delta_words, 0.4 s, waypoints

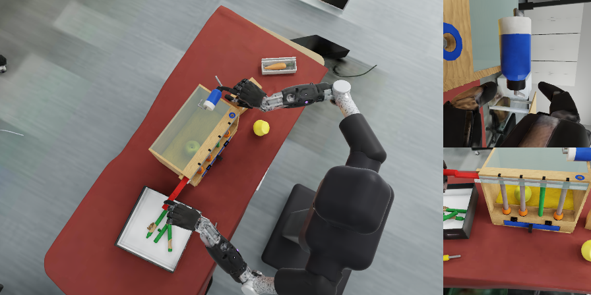R 14 1150 483, -87 27 41, -22 -96 16, 50, tips 19 3 142, 22 76 147, 4 36 87, -12 31 84, -31 30 83. L -188 1187 82, -71 51 49, -40 -86 31, 18, tips 14 23 140, 12 65 145, 15 37 84, 30 31 80, 47 27 75. Camera 1409, 0 97 23, 100 0 0

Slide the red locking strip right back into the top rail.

R right 0 open 6i500499500 L right 33 up 1 away 47 tipaway 0 close 18t500500500i500499500
